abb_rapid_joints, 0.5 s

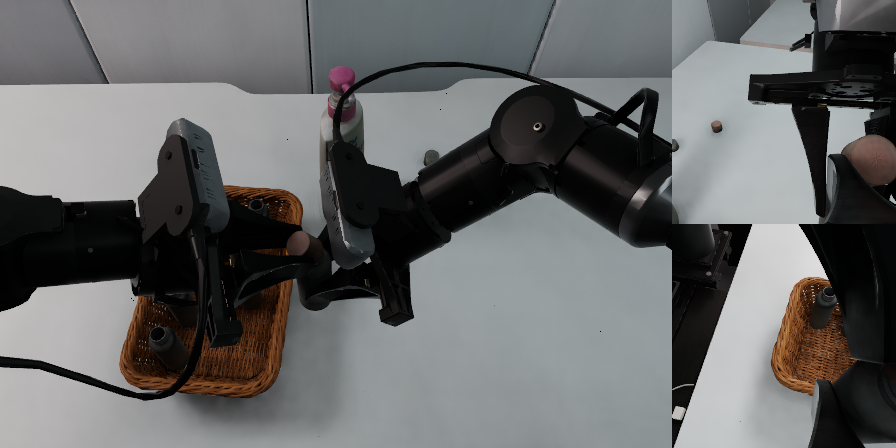R joints 32 95 -73 51 62 -89, 232 24 260, -13 75 -65, 99 16 -1, 30. L joints -21 71 -48 -82 51 100, 228 42 311, 27 -87 -42, -95 -30 0, 23. Camera 3 2 696, 55 1 -84, 0 -100 -1
T_ROB_R: MoveAbsJ [32.0,94.8,-73.2,50.9,62.5,-88.9], vmax, fine, tool0;
T_ROB_R: g_MoveTo 30.0;
T_ROB_L: MoveAbsJ [-20.7,70.8,-47.9,-81.6,51.2,99.6], vmax, fine, tool0;
T_ROB_L: g_MoveTo 23.2;

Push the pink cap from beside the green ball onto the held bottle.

T_ROB_R: MoveAbsJ [32.0,94.8,-73.3,50.9,62.5,-88.7], vmax, fine, tool0;
T_ROB_R: g_MoveTo 18.0;
T_ROB_L: MoveAbsJ [-24.1,71.9,-53.7,-68.6,48.9,86.3], vmax, fine, tool0;
T_ROB_L: g_MoveTo 12.5;
